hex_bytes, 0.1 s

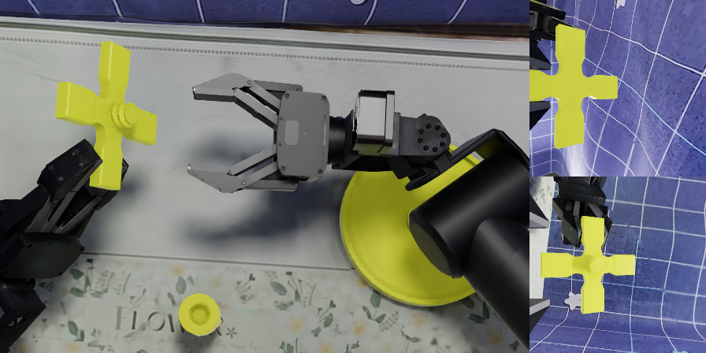R -63 656 216, -100 -8 5, 6 -13 99, 67. L -149 624 175, 67 -39 63, -43 -90 -10, 30. Camera 840, 0 97 25, 100 0 0

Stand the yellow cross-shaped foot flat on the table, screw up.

7F680A8307FB7F5800636800800800800800800FFF
